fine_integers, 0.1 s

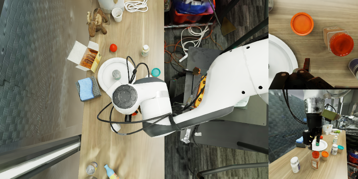R 513 206 144, -1 1 -100, -16 99 1, 76. Camera 473 254 932, 4 -17 -99, -98 -18 -1
51299,20613,14384,2542,-31238,-208,7607

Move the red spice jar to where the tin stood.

49727,21119,14104,2320,-31355,0,7596
